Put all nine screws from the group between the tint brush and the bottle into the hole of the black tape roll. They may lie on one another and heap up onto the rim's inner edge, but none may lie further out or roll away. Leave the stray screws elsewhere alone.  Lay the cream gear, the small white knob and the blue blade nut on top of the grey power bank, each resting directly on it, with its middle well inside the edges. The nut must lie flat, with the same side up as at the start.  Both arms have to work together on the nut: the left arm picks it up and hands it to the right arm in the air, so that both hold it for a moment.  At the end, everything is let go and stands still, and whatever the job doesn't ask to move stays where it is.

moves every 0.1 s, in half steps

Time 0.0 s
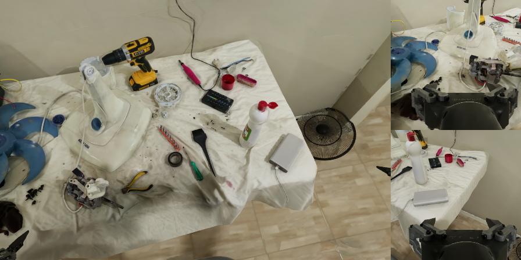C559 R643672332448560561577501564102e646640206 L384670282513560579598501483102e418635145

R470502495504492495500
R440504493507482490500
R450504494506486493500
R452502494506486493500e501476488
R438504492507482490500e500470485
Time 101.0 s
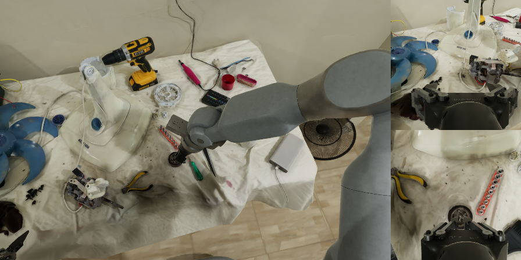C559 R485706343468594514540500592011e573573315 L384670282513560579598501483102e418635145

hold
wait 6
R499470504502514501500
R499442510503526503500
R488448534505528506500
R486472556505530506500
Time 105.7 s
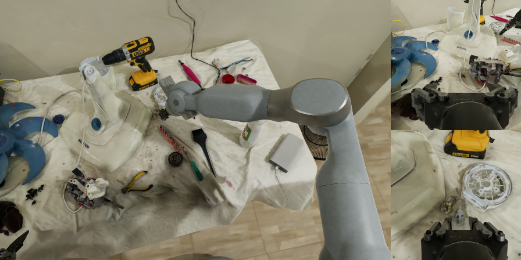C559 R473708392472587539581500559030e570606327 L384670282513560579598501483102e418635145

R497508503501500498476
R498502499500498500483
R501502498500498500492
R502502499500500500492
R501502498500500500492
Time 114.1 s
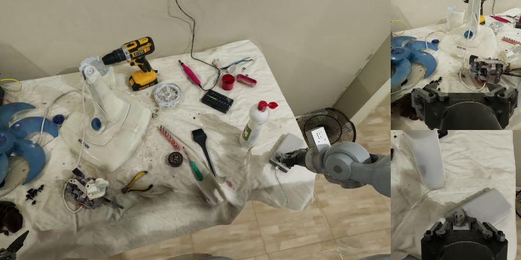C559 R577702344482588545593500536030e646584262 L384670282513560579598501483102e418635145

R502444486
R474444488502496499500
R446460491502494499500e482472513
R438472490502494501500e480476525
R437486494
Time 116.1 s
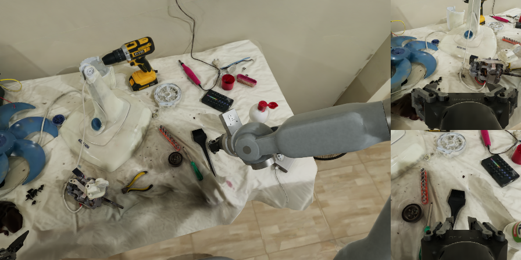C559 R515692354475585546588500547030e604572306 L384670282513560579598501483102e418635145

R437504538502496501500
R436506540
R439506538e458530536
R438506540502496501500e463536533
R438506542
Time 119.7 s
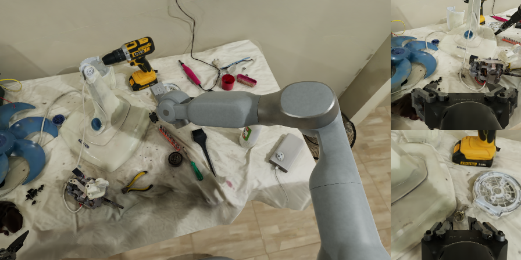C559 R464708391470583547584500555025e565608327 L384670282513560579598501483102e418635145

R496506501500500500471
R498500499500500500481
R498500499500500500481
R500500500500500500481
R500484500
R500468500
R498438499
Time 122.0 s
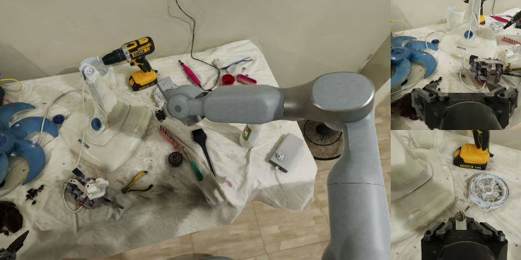C559 R472695384467583545580499559020e578599325 L384670282513560579598501483102e418635145

R552496449498488501490
R531498465499492502490
R532498463500492500490e533472487
R539496453500490500490e543466481
R552494451500488500490
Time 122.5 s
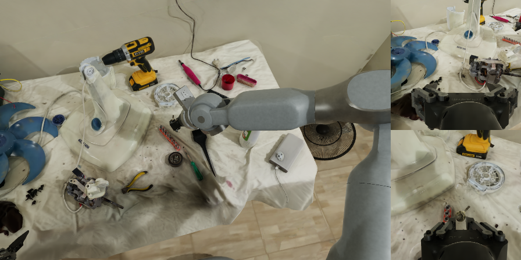C559 R482694374464583543576499565020e590594322 L384670282513560579598501483102e418635145

R533496464500492500490
R533498464500492500490
R540494455500490500490
R553496447498490501490e555472468
R532496463499492502490e530472477
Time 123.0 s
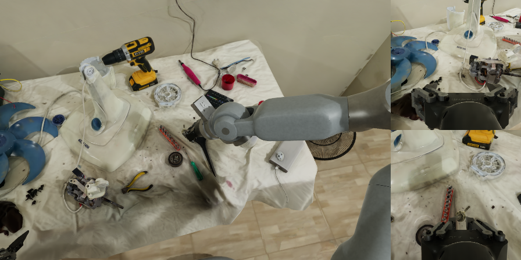C559 R494693363460583539570500572020e604590315 L384670282513560579598501483102e418635145

R535496466500492500490
R542494456500490500490
R553496447500490500490
R532498461500492500490
R533498464498492499490e531482472
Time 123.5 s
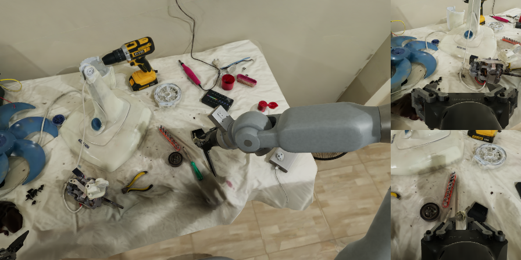C559 R504692353458583536564500577020e615588308 L384670282513560579598501483102e418635145

R543494458500488500490e543478458
R555494454500488500490
R537498467500494500490
R539498474499494502490
R553496470499488502490e547490447
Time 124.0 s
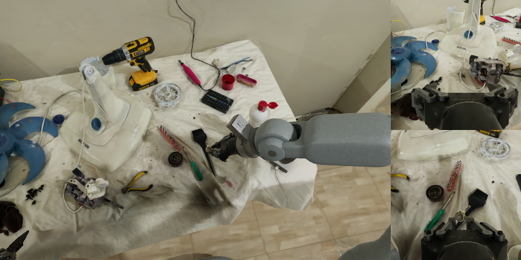C559 R516692344454583532557500582020e627586298 L384670282513560579598501483102e418635145

R564498465498490499490e553488434
R542496479500494500490
R542498485499492502490
R558498486500488500490e542500441
R571498485500490500490e544498429
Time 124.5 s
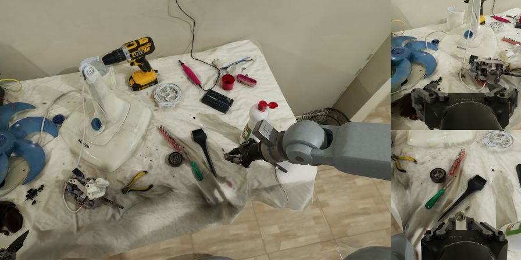C559 R530691339452583527548500587020e638586283 L384670282513560579598501483102e418635145

R546496493
R546498499499496502490
R561498499500490500490e525500449
R575500507500490500490e522494446
R551498511
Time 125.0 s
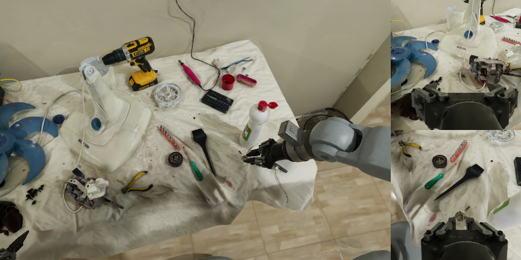C559 R544691337450583523541500591020e645586271 L384670282513560579598501483102e418635145

R549500516500496500490
R560498515500490500490e506488473
R574500524500492500490e504486472
R553500518
R553500520502496501490
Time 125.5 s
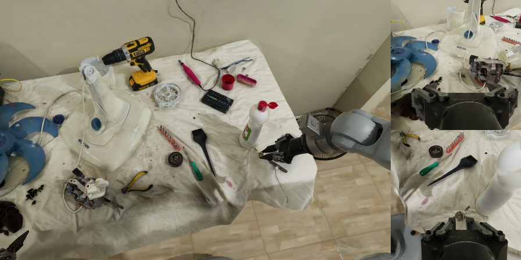C559 R557692340448583519535500594020e646586265 L384670282513560579598501483102e418635145

R562500516502490501490
R576502524500492500490
R551500519
R553502520501496498490
R563502514500490500490
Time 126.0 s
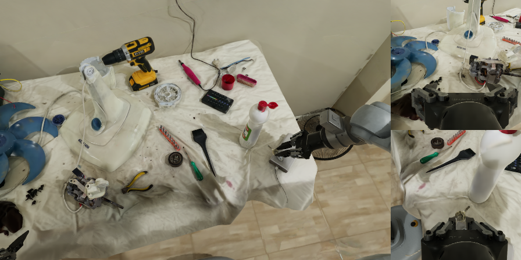C559 R571692343446583514526501597020e647586263 L384670282513560579598501483102e418635145

R573502521501492498490
R563512520501494498490
R552522515500494500490
R535532510
R522536509
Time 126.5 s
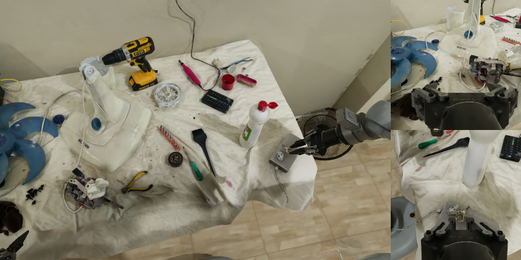C559 R584697346445583511521501598020e648589264 L384670282513560579598501483102e418635145

R510536503
R506536502
R501520502501500498514e505518504
R501506502501500498510e505512497
R499498502502498501507
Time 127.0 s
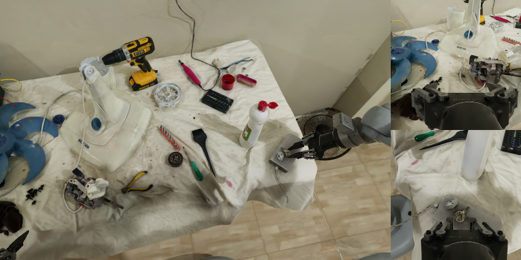C559 R585702347446583512521500598029e648592266 L384670282513560579598501483102e418635145

hold
hold
hold
R509470498
R518442497
R518436501
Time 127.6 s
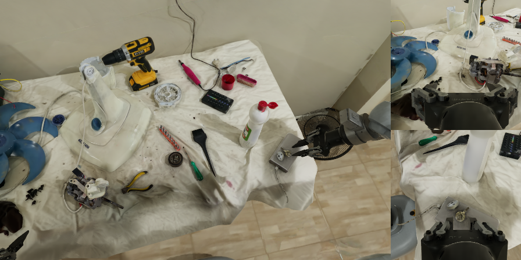C559 R587695346445583511520500598029e649590263 L384670282513560579598501483102e418635145

R516448501
R509472498
R502490501
hold
hold
L501500504501502498500e494500505
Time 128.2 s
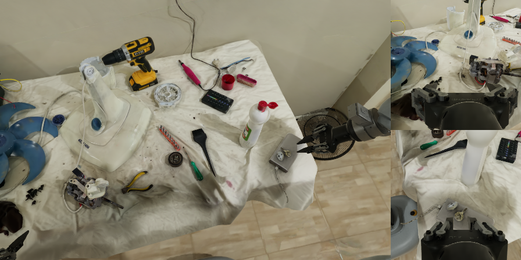C559 R588690346446583512521500598029e648587260 L384670282514560579598501482102e417635146

L505502520502506492500e477502514
L507506542507510483500e454504530
L505508560509514478500e434506547
L502512571508518473500e419504564
L499510583508520471500e409498582
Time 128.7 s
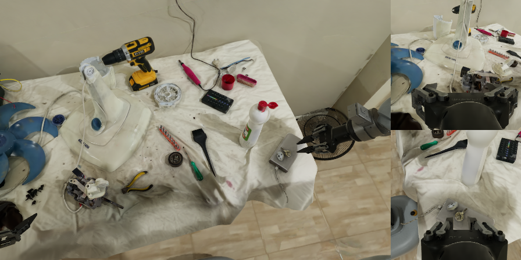C559 R588690346446583512521500598029e648587260 L388671296535550579594485468102e402635157

L491514589508518471500e407488596
L483514595505518474500e408480609
L472514596502516480500e415470621
L461506599501512488500e424458626
L452500594500510494500e438448628
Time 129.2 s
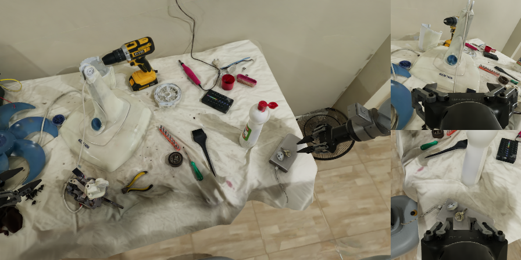C559 R588690346446583512521500598029e648587260 L385672322556538573583470452102e381627186

L444490592500508500500e451442625
L433480587500504506500e466438617
L432468576503502511500e480438605
L439464566502500513500e491444589
L444460555504500514500e498446572
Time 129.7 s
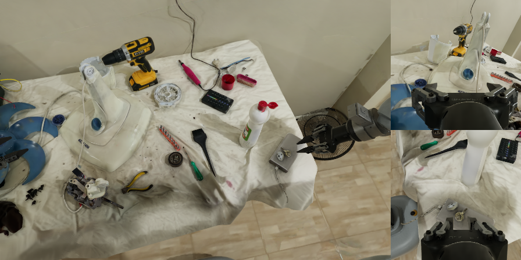C559 R588690346446583512521500598029e648587260 L372665342558540571582476447102e374613213

L455462541504500514500e501458554
L470480523502498509500e502476530
L486490506e501492511
L496498501
hold
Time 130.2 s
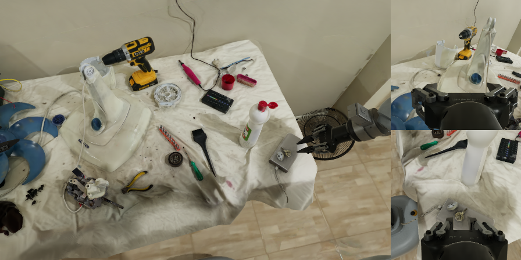C559 R588690346446583512521500598029e648587260 L367661346555542572583481448102e374607221

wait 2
L502504509498500499500e500492513
L507516533490496499500e504476537
L513536562479488500500e510458567
L518558582470482504500e521444594
L517580586462480510500e534438618
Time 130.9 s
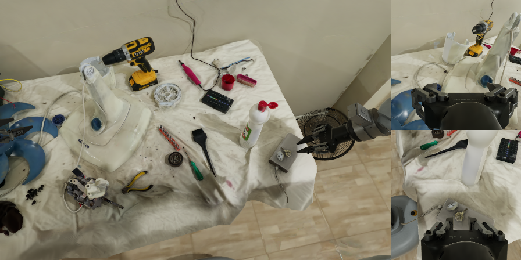C559 R588690346446583512521500598029e648587260 L370669361547554570588474460102e378598236

L513594583456478514500e553438634
L504600572454474522500e569442641
L494596557456472529500e584450635
L490580543461474532500e593462625
L487564532465480534500e595474611
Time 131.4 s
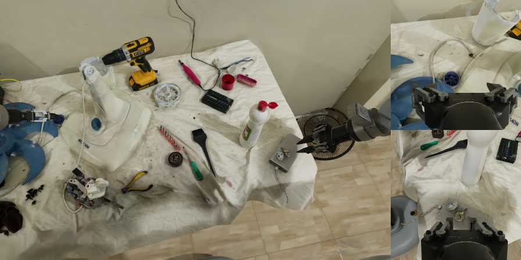C559 R588690346446583512521500598029e648587260 L371690378517584552599486492102e397585268

L489542524472484531500e588486590
L489524518482488526500e569492564
L494512507489492516500e542496535
L494510498494496507500e517500513
L497506497
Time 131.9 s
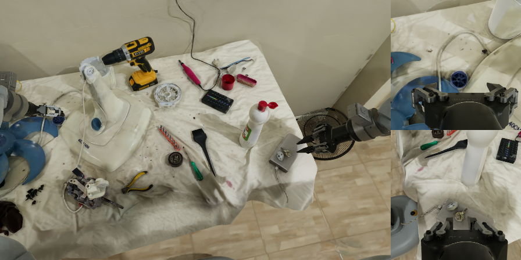C559 R588690346446583512521500598029e648587260 L369694382499591542600500500102e410583281

L499504498
hold
hold
L499514502500500500460
L496524507500500500460
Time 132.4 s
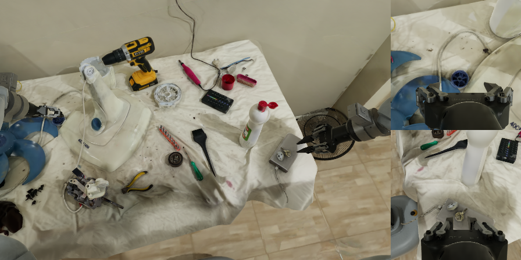C559 R588690346446583512521500598029e648587260 L369696382499591542600501501082e410584282

L497530510500500500465
L497524512502500499484
L499522512502502499494
L497524512e515526521
L497526512e518526524
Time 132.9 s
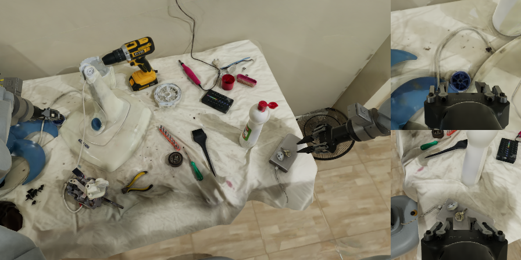C559 R588690346446583512521500598029e648587260 L369703384501590543600499500057e411591286

L495526511
L497524512
L499518510
L502506507500500500460
L501500504500500500460
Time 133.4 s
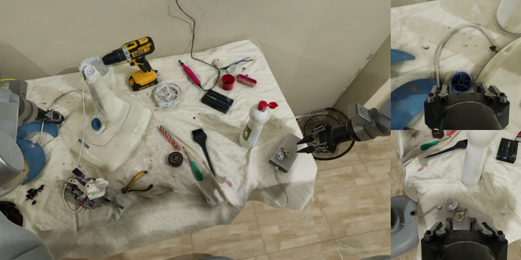C559 R588690346446583512521500598029e648587260 L368708386500591542600500500045e412596288

L501498502500500500460
L502500501500500500460
L502500501500500500460
hold
L502488501
L502476501
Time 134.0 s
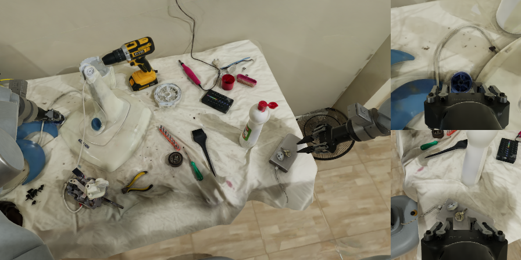C559 R588690346446583512521500598029e648587260 L368706386500591542600500500045e412595288

L499470502
L500472500
L501472498e515482504
L500468500e517482505
L496468501
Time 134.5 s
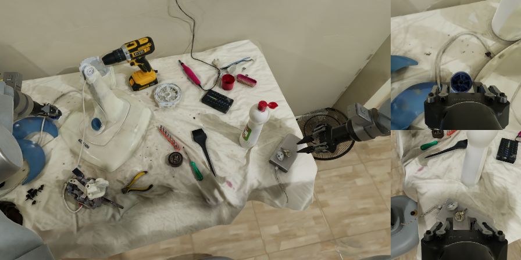C559 R588690346446583512521500598029e648587260 L368699387500591542600500500045e415591288

L496470499
L498470499
L500474500
L498486499
L499496498
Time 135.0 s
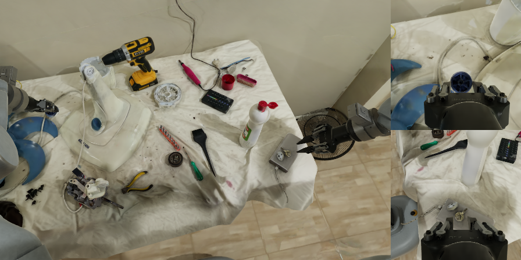C559 R588690346446583512521500598029e648587260 L368694387500591542600500500045e415587287

hold
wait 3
L499494496e501494498
L501482488e501478490
L504462478499504502490e502456480
L508444465499506504490e505434468
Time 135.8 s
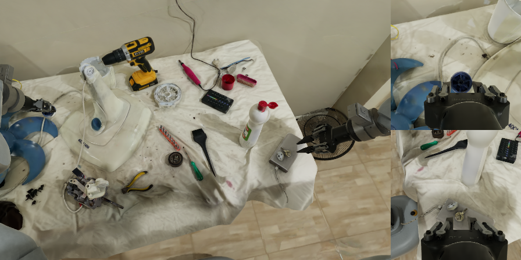C559 R588690346446583512521500598029e648587260 L368688383499591542600502498045e415581284

L513434448499506504490e507416454
L522428431499508502490e509406440
L534426418498510501490e511402426
L544428407498512501490e513402412
L554432399500514500490e515406398
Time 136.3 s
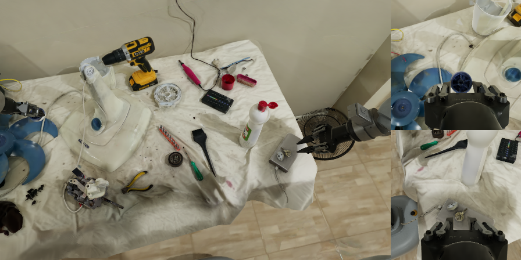C559 R588690346446583512521500598029e648587260 L375668364500591542599505489045e418557265

L562440389500514500490e516414388
L571450385500516500490e518424380
L581460388501518498490e518438380
L583470393501518496490e520452383
L581480401503516497490e518464389
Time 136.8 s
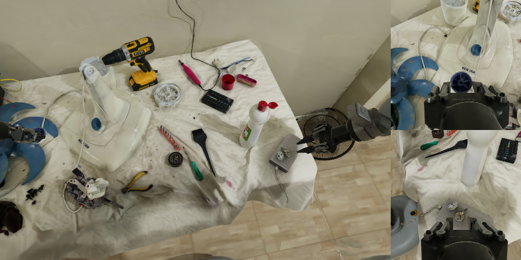C559 R588690346446583512521500598029e648587260 L392655337506590543597506475045e422540237

L578488412502516499490e517474399
L567494426502514499490e514484417
L551496448502510499490e510492438
L530500469501506498490e506496464
L514502487e501498488
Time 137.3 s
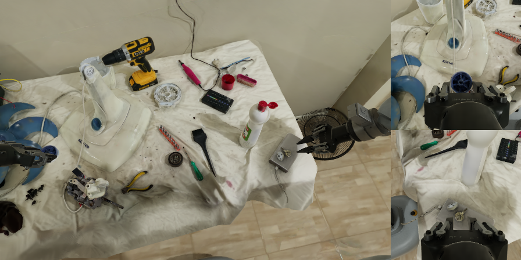C559 R588690346446583512521500598029e648587260 L404653323511589544594506466045e425537220

L503500497
hold
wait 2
L504502507e501500504
L516506525501502502490e497502516
L532514547503502505490e495504532
